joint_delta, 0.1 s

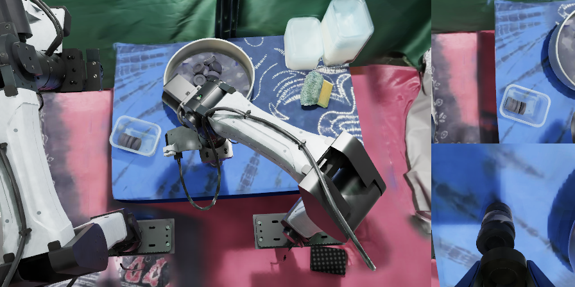R joints 46 90 66 -67 0 -52, 184 -11 99, -1 -2 -100, 99 14 -1, 31. L joints 12 77 97 -83 6 11, 277 239 306, 46 -1 -89, -2 -100 1, 98. Camera -46 -12 869, 30 0 -95, -5 -100 -1

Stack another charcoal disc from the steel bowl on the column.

R502499484516499502494
